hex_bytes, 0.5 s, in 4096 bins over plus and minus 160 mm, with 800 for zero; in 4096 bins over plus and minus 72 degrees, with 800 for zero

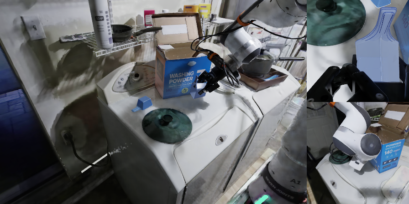R 238 458 768, -71 69 -11, -21 -6 98, 61. Camera 558, 0 57 82, 100 -1 0

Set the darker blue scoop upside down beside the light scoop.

D3679ABAD7B84C0694C21
